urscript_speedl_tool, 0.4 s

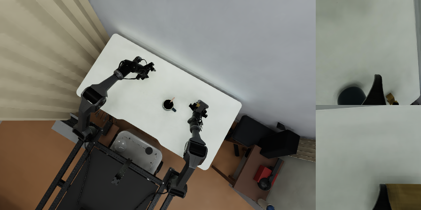R 313 1128 104, 40 74 55, 81 0 -58, 58. L -46 998 312, 48 87 11, 71 -46 53, 59. Camera 1189, 0 100 10, 100 0 0

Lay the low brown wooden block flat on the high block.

speedl(in_tool([-0.022, 0.000, 0.023, 0.00, -0.01, 0.00]), a=5) # right
rq_move(142) # right
speedl(in_tool([0.000, 0.000, 0.000, 0.00, 0.00, 0.00]), a=5) # left
rq_move(101) # left
